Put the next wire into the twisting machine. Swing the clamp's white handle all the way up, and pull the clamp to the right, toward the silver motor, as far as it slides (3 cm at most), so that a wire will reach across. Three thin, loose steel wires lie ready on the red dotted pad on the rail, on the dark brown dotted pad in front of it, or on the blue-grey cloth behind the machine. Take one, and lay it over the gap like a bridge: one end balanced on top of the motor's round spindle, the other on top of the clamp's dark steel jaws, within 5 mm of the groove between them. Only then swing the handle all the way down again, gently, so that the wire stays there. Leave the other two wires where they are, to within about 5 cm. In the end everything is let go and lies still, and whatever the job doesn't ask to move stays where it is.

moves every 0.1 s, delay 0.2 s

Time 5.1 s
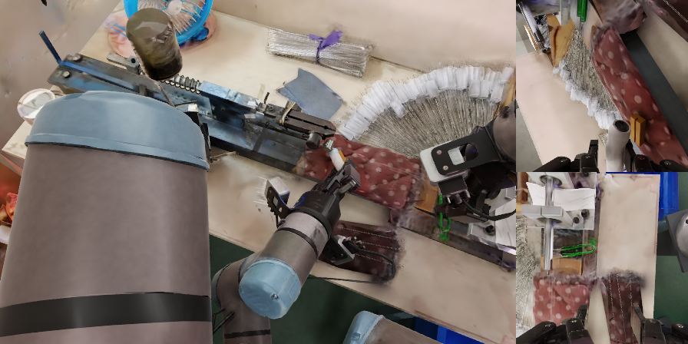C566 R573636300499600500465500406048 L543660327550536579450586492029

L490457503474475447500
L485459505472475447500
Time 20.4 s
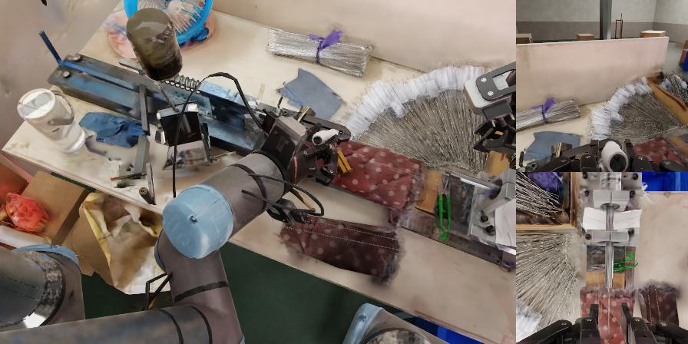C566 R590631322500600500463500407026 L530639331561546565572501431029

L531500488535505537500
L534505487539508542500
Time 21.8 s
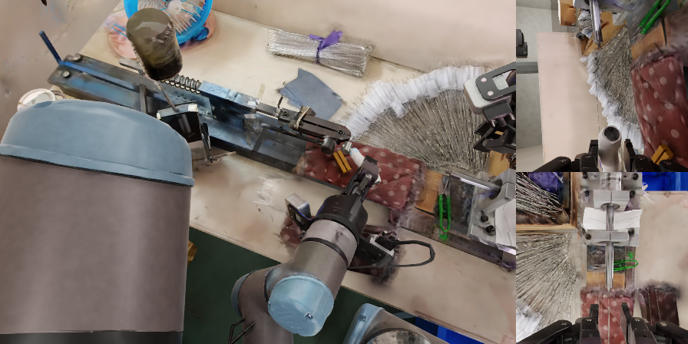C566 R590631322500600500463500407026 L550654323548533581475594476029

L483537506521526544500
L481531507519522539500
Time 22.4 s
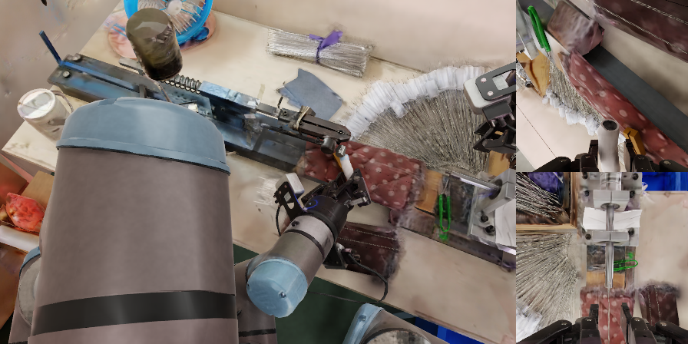C566 R590631322500600500463500407026 L546668325552541575425563518029

L487509505509507518500
L490507504506505514500
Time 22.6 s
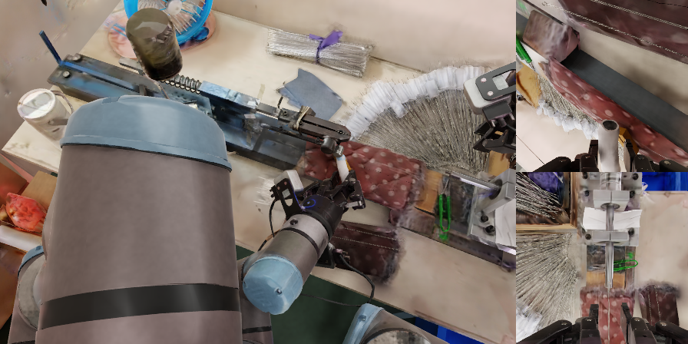C566 R590631322500600500463500407026 L544669326552542575420555524029

L492505503505503510500
L494503502503502507500
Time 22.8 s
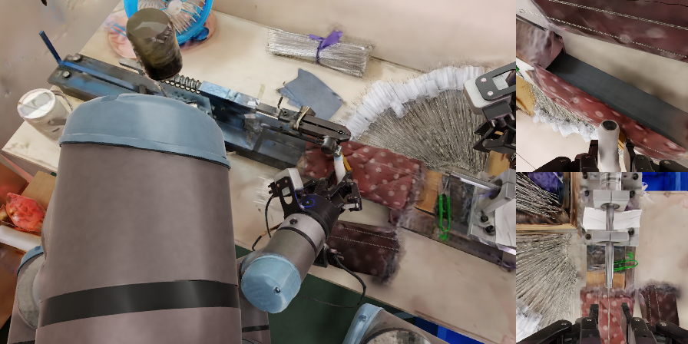C566 R590631322500600500463500407026 L543671326550543575417547529029

L496502502502501504500
L497500500501500501500
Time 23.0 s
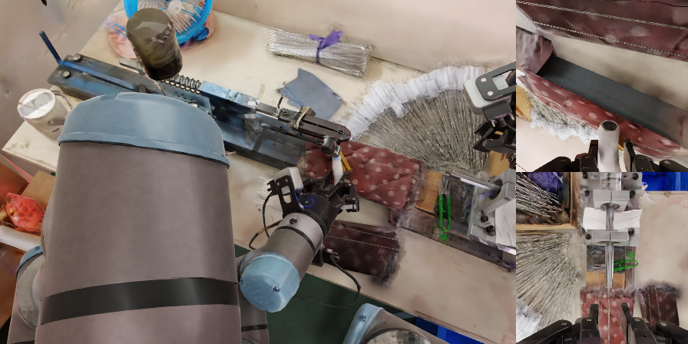C566 R590631322500600500463500407026 L542672327549544575415541532029

L498498499500500499500
L497495494499499497510
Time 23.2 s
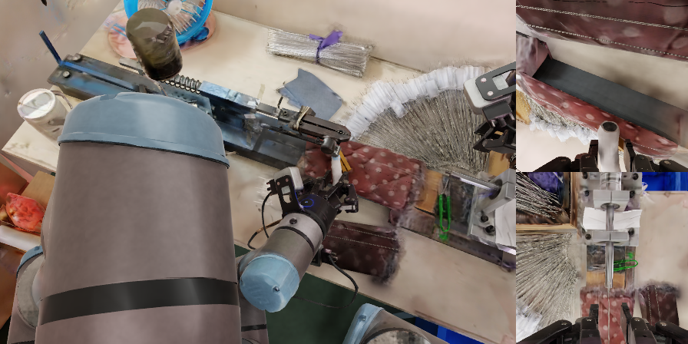C566 R590631322500600500463500407026 L541672327549544575414539533029

L496492489498499495510
L490486479498499495513
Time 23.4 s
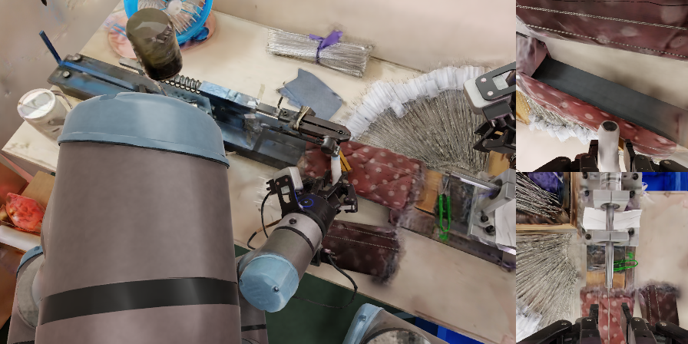C566 R590631322500600500463500407026 L541672327549544575414539533029

L484481471498499496513
L478477463499500497505
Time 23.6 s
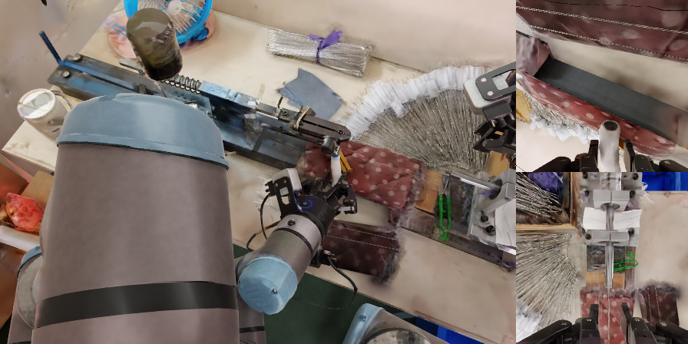C566 R590631322500600500463500407026 L540671326549544575414540532034

L473475458499500499505
L475477462
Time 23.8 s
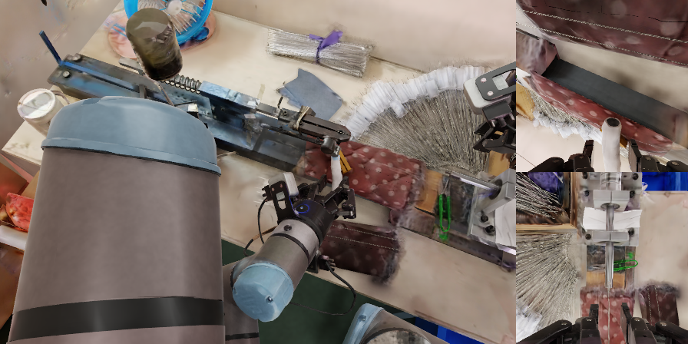C566 R590631322500600500463500407026 L539669322550544575415542532041

L478481468
L484487478
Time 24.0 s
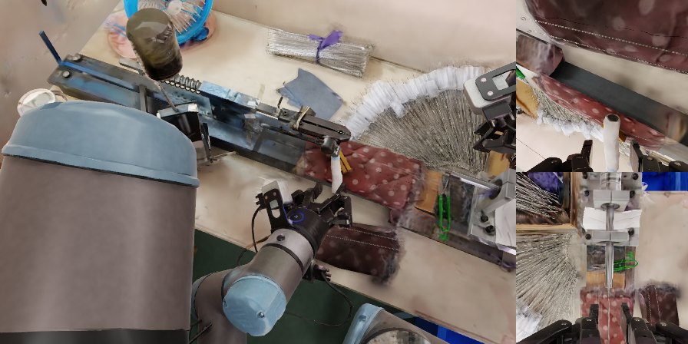C566 R590631322500600500463500407026 L536666317550544575415543532043

L490492487
L494495493
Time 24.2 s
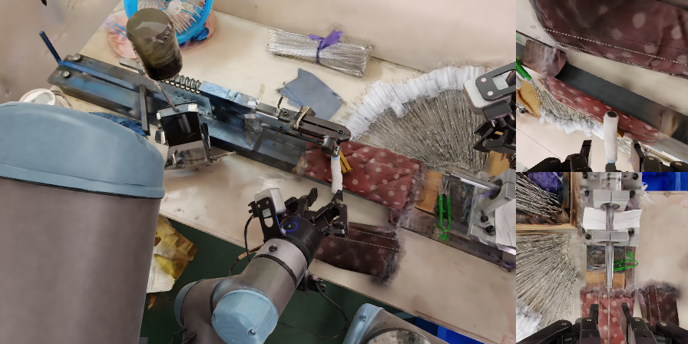C566 R590631322500600500463500407026 L533664313550544575415543531044

L497497497
L498498499
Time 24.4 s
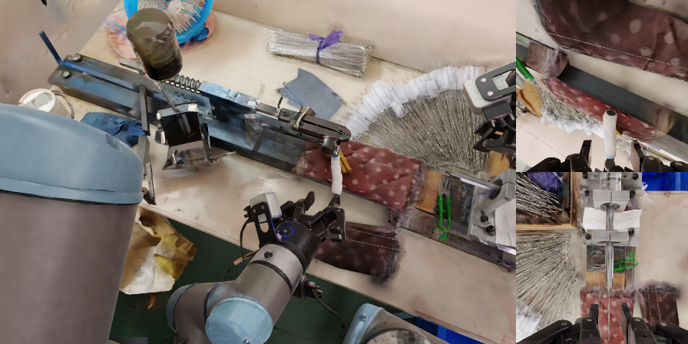C566 R590631322500600500463500407026 L532663311550544575415543531044

hold
hold
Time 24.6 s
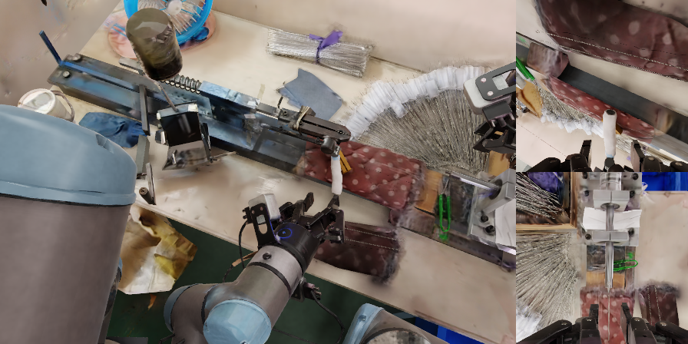C566 R590631322500600500463500407026 L531663311550544575415543532044

hold
hold
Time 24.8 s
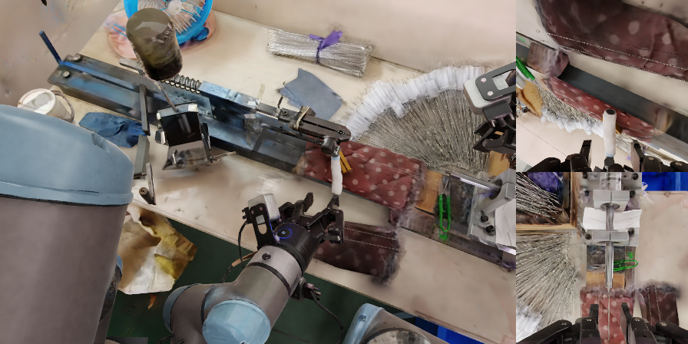C566 R590631322500600500463500407026 L531662311550544575415543531044

hold
hold
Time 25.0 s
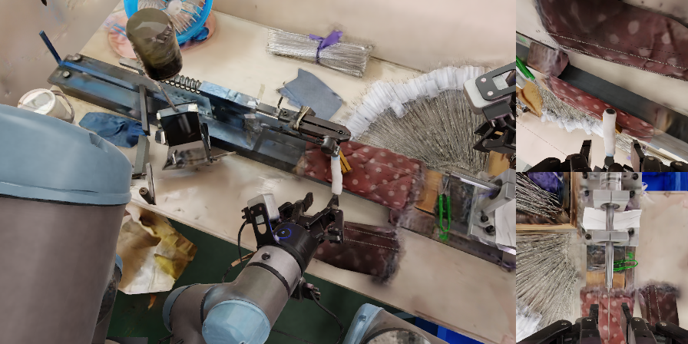C566 R590631322500600500463500407026 L531662311550544575415543531044

hold
hold
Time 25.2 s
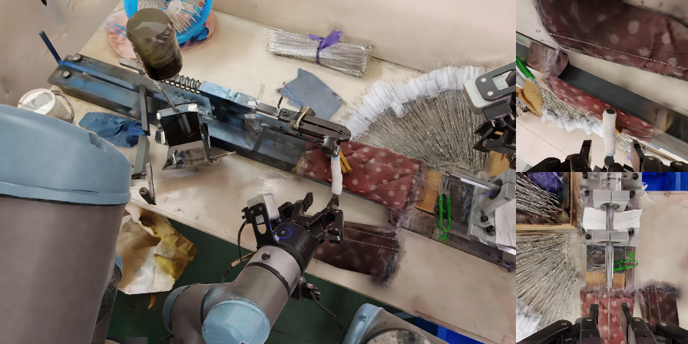C566 R590631322500600500463500407026 L531662311550544575415543531044

hold
hold
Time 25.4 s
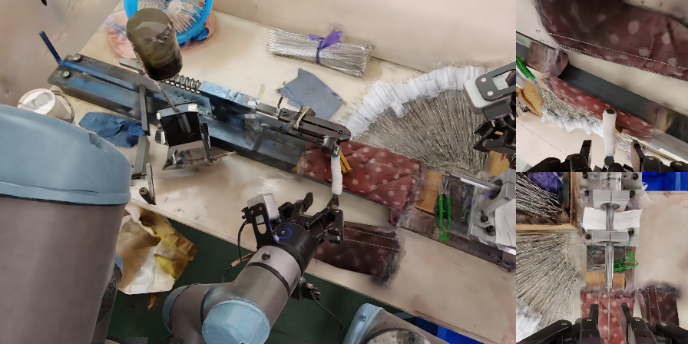C566 R590631322500600500463500407026 L531662311550544575415543531044

hold
hold
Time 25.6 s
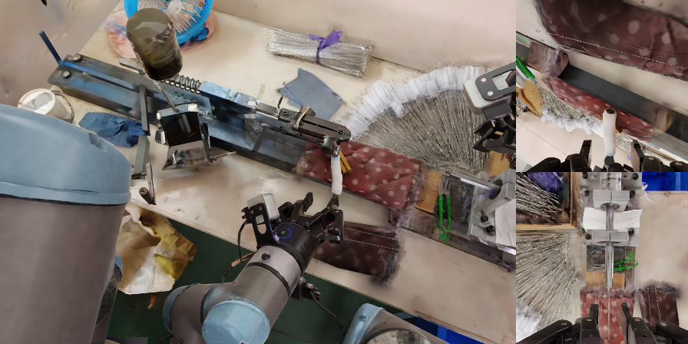C566 R590631322500600500463500407026 L531662311550544575415543531044

hold
hold
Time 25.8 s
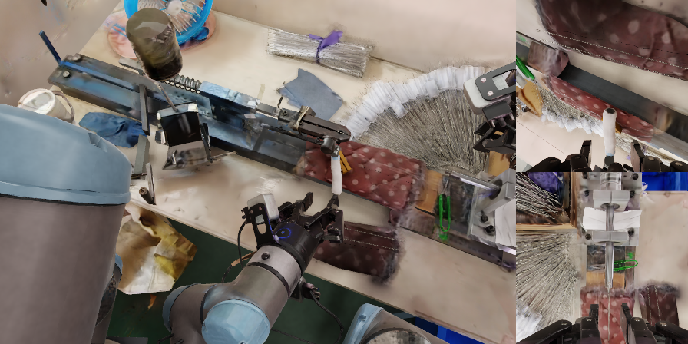C566 R590631322500600500463500407026 L531662311550544575415543531044

hold
hold
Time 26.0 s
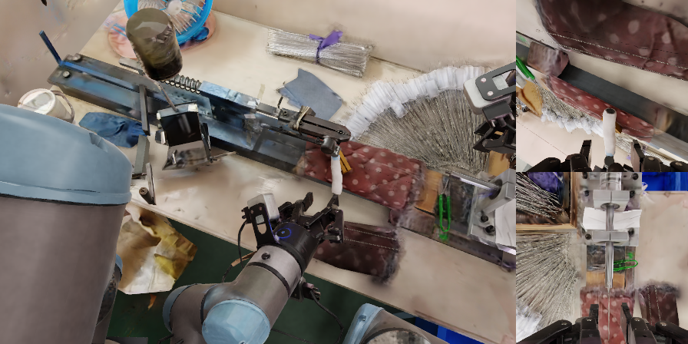C566 R590631322500600500463500407026 L531662311550544575415543531044

done
